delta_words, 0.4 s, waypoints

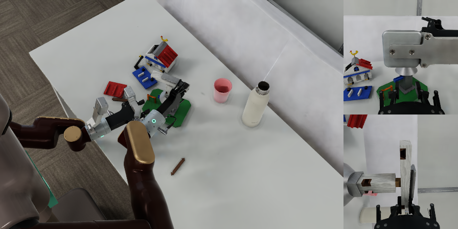R 44 1023 675, 62 0 78, 0 -100 -1, 14. L -98 1116 654, 88 0 48, 48 1 -88, 36. Camera 1218, 0 87 49, 100 0 0

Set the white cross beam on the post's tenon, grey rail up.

R left 1 down 11 near 1 tipaway 0 close 14 L tipaway 0 open 1
